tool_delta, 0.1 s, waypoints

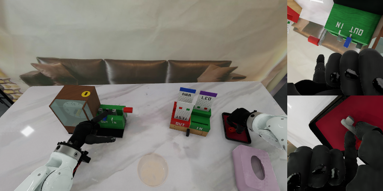R 446 603 372, 2 99 -15, 1 -15 -99, 6, tips 5 -150 178, 9 -159 169, -8 -135 90, 7 -131 85, 13 -128 73. L -145 496 301, 86 46 22, -22 -5 97, 95, tips -71 98 181, -65 220 178, -19 137 89, -7 134 77, 6 123 69. Camera 617, -1 70 71, 100 1 0

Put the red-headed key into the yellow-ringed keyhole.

R503500473503499500494t500500500i500500500
